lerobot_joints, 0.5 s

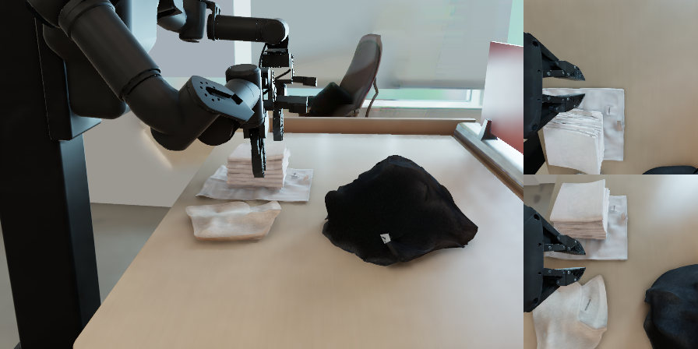R joints -46 -15 74 -105 -134 9 -83, 296 130 97, 4 28 -96, -2 -96 -28, 30. L joints -18 77 -17 -89 76 85 -13, 318 500 100, 3 -20 -98, -4 -98 20, 32. Camera 428 -1133 478, -10 95 -29, 100 10 0
{"right_j1.pos": -45.8, "right_j2.pos": -15.0, "right_j3.pos": 74.0, "right_j4.pos": -105.4, "right_j5.pos": -134.0, "right_j6.pos": 8.9, "right_j7.pos": -83.4, "right_grip.pos": 28, "left_j1.pos": -18.2, "left_j2.pos": 77.3, "left_j3.pos": -17.3, "left_j4.pos": -89.5, "left_j5.pos": 75.8, "left_j6.pos": 84.7, "left_j7.pos": -13.0, "left_grip.pos": 30}

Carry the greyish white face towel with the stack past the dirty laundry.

{"right_j1.pos": -51.9, "right_j2.pos": -13.8, "right_j3.pos": 80.7, "right_j4.pos": -103.4, "right_j5.pos": -139.3, "right_j6.pos": 2.9, "right_j7.pos": -78.9, "right_grip.pos": 27, "left_j1.pos": -22.8, "left_j2.pos": 77.8, "left_j3.pos": -24.0, "left_j4.pos": -88.3, "left_j5.pos": 76.6, "left_j6.pos": 84.9, "left_j7.pos": -13.4, "left_grip.pos": 28}
